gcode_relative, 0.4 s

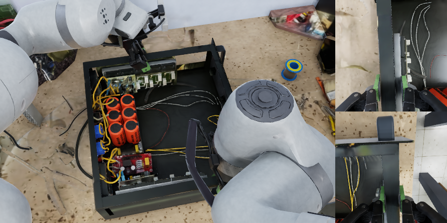R 373 -121 107, -1 0 -100, -100 0 1, 25. L 733 -9 106, -1 -34 -94, -100 0 1, 37. Camera 204 30 771, 48 -9 -87, -19 -98 0

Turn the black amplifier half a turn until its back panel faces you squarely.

T1 G91 G1 X0.1 Y-7.6 Z1.3 A-0.2 B0.0 C0.8 S0.0
T2 G91 G1 X-2.6 Y4.1 Z1.7 A0.0 B0.2 C0.6 S0.0
